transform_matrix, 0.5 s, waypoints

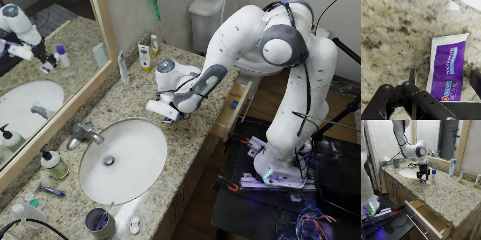R 481 -83 14, -2 -11 -99, 99 -16 0, 76. Camera 213 603 1000, 19 -55 -81, -95 -32 0
matrix: 0.158 0.987 -0.017 0.481 0.981 -0.159 -0.112 -0.083 -0.113 0.001 -0.994 0.014; gripper: 0.076

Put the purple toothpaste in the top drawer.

matrix: 0.158 0.987 -0.015 0.483 0.981 -0.159 -0.112 -0.084 -0.113 0.003 -0.994 0.014; gripper: 0.036
